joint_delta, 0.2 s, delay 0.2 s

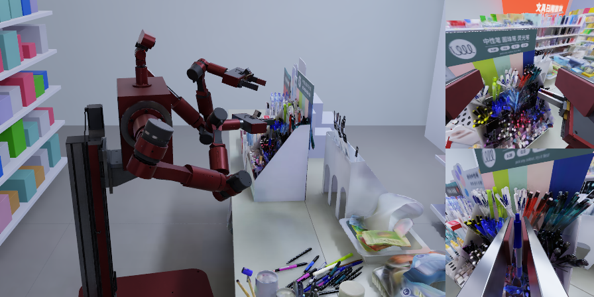R joints 154 -112 -143 -84 -18 75 48, 573 137 342, 95 31 -9, 31 -95 -2, 9. L joints -134 -87 114 -146 -23 103 -20, 553 247 479, 79 -57 -24, -59 -81 0, 92. Torso joints 565. Base. Camera -45 -1800 958, 19 92 -34, 98 -21 0

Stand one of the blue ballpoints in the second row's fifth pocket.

R408554394567444376606491 B500500500
